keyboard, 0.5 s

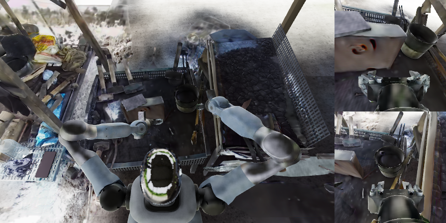R 225 998 724, -12 80 58, 96 -4 26, 59. L -79 1161 716, 32 70 64, 95 -28 -16, 103. Camera 1816, 0 83 56, 100 0 0

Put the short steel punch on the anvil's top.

R> a52 f27 s7 k1 q9 L> d36 f41 s8 k3 q9 j2
